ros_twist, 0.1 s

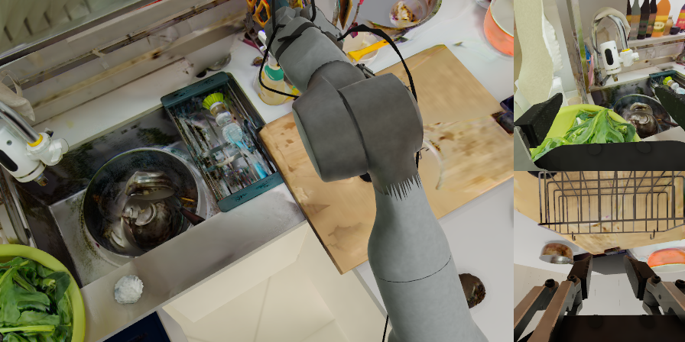R 447 -520 185, -38 -65 -65, 87 -50 -1, 40. L 416 322 319, 92 -27 -29, -28 -96 2, 100. Camera 143 -12 971, 36 -21 -91, -51 -86 0

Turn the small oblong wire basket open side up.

right_twist: {linear: {x: -0.162, y: -0.097, z: -0.011}, angular: {x: 0.37, y: -0.22, z: 0.00}}
right_gripper: {position: 0.041}
left_twist: {linear: {x: 0.000, y: 0.000, z: 0.000}, angular: {x: 0.00, y: 0.00, z: 0.00}}
left_gripper: {position: 0.100}
